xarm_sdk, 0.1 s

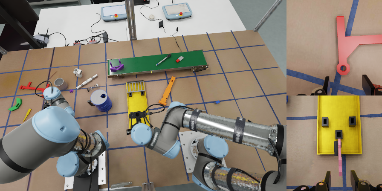R 140 9 173, 24 1 -97, 1 -100 -1, 34. L 324 509 52, -7 25 -97, 96 28 0, 54. Camera -36 -11 1019, 42 -3 -91, -11 -99 -2
right.set_servo_cartesian([139.7, 8.7, 172.9, -179.5, -14.1, 0.5])
right.set_gripper_position(335)
left.set_servo_cartesian([323.8, 508.7, 52.3, 180.0, -14.9, 106.0])
left.set_gripper_position(522)

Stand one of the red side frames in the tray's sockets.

right.set_servo_cartesian([139.8, 8.9, 173.2, -179.5, -14.2, 0.5])
right.set_gripper_position(328)
left.set_servo_cartesian([320.8, 515.9, 40.3, 179.9, -15.0, 106.2])
left.set_gripper_position(527)
